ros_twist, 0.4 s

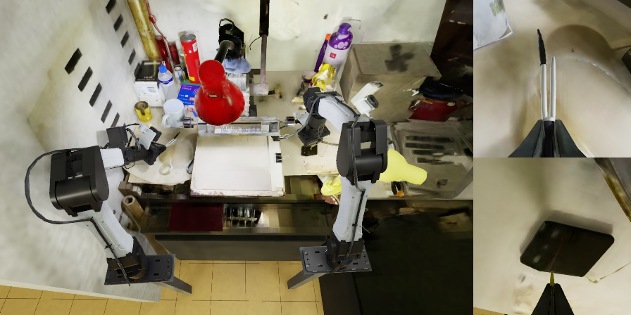R 407 -299 55, 3 -7 -100, 34 -94 7, 1. L 435 277 47, 58 -56 -59, -67 -74 4, 9. Camera -137 -5 855, 53 -1 -85, -5 -100 -2

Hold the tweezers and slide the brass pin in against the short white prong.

right_twist: {linear: {x: -0.067, y: 0.025, z: 0.048}, angular: {x: 0.17, y: -0.04, z: -0.32}}
right_gripper: {position: 0.000}
left_twist: {linear: {x: -0.062, y: -0.040, z: 0.093}, angular: {x: -0.21, y: 0.15, z: 0.02}}
left_gripper: {position: 0.000}
